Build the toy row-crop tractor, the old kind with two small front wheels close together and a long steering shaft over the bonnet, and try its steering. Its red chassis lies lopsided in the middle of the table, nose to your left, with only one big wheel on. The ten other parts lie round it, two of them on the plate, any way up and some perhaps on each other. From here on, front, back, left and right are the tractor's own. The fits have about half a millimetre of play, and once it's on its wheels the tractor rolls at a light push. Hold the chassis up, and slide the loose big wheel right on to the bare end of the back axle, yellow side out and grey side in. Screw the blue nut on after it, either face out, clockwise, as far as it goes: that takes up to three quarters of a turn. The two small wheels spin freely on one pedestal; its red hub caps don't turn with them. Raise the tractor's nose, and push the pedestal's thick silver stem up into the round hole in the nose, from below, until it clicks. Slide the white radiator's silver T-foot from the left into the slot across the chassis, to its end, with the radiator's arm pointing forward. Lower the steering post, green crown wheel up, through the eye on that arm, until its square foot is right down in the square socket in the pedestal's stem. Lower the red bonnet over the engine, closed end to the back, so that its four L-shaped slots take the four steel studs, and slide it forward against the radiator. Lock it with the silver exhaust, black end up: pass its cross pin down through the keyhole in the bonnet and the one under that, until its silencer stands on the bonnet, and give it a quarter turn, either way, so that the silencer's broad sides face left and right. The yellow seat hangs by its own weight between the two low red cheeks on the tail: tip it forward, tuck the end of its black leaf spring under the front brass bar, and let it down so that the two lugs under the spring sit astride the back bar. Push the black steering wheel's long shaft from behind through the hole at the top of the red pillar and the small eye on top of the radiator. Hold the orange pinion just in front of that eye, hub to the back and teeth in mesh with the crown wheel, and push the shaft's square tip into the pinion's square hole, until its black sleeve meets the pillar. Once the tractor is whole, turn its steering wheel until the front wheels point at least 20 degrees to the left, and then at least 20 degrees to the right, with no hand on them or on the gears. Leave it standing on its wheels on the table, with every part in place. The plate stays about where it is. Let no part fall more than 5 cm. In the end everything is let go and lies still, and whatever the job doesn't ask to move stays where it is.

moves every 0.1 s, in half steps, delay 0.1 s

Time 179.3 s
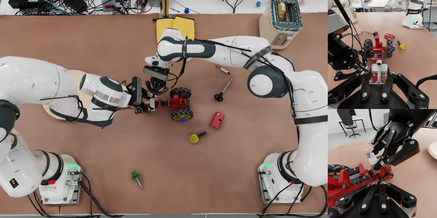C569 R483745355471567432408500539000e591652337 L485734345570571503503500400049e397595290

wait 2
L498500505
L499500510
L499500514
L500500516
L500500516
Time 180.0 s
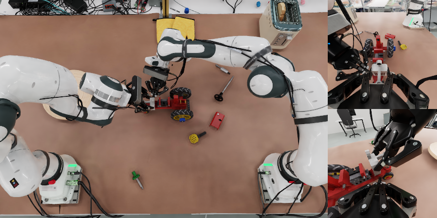C569 R483745355471567432408500539000e591652337 L485734346570571503503500400049e398595290

L500500516
L500500513
L500500512
L500500509
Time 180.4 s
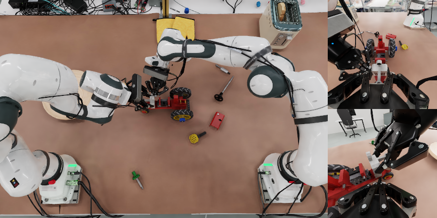C569 R483745355471567432408500539000e591652337 L485734348570571502503500400049e398596291

L499500507
L499500507
L499500507
L499500507
L499500507
L499500507
L499500507
L498500505
L498500505
L500500504
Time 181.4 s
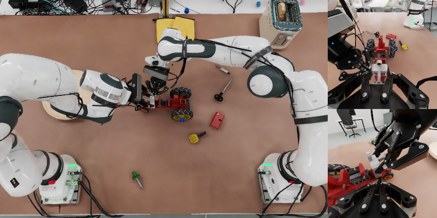C569 R483745356471567432408500539000e592652337 L485734348571571502503500400049e398596292

L500500504
L500500504
L500500504
L500500504
L500500504
L500500504
L500500504
L500500504500500500516
L500500504500500500516
L500500504500500500516
L499500503500500500512
